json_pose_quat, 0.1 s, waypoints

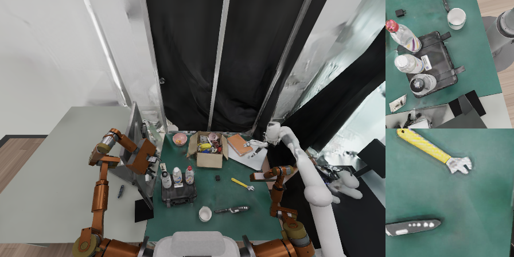R 422 -458 251, 24 0 -97, 0 -100 0, 84. L 345 207 585, -10 -48 -87, -97 22 -2, 84. Camera -59 18 1329, 68 -1 -74, 0 -100 0
{"right": {"position": [0.422, -0.458, 0.251], "rotation": [0.001, -0.992, -0.002, -0.123], "gripper": 0.084}, "left": {"position": [0.345, 0.207, 0.585], "rotation": [0.195, 0.601, -0.757, 0.165], "gripper": 0.084}}

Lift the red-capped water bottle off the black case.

{"right": {"position": [0.421, -0.456, 0.251], "rotation": [0.002, -0.992, -0.003, -0.123]}, "left": {"position": [0.324, 0.090, 0.522], "rotation": [0.163, 0.475, -0.864, 0.030]}}
